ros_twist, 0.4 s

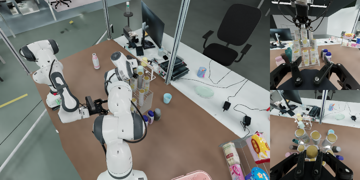R 508 8 390, 50 11 -86, 22 -97 0, 41. L 234 -41 291, 95 -20 -22, -20 -98 0, 88. Camera -54 -692 1262, 42 51 -76, 78 -63 0

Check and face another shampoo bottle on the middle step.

right_twist: {linear: {x: 0.004, y: 0.001, z: -0.119}, angular: {x: 0.00, y: 0.01, z: -0.67}}
right_gripper: {position: 0.001}
left_twist: {linear: {x: 0.000, y: 0.000, z: 0.000}, angular: {x: 0.00, y: 0.00, z: 0.00}}
left_gripper: {position: 0.088}
